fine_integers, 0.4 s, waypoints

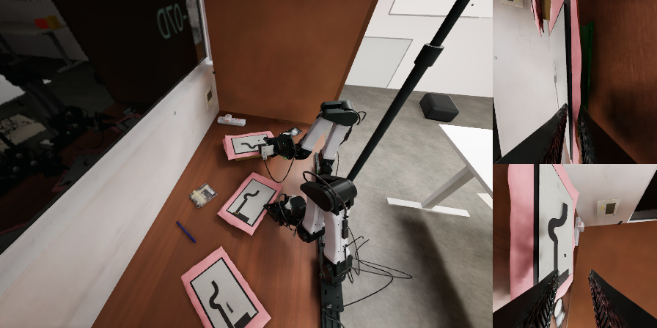R 332 -343 126, 73 -63 -26, 13 -25 96, 39. L 266 14 41, 82 -42 -39, -36 15 -92, 14. Camera 257 492 835, 15 -67 -73, -98 -21 0
33197,-34346,12599,17603,6960,6721,3950,26565,1449,4132,-11919,18865,-12712,1404

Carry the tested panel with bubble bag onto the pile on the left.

33188,-34294,12561,17619,7035,6786,4000,26893,1322,5570,-11795,18903,-12578,0
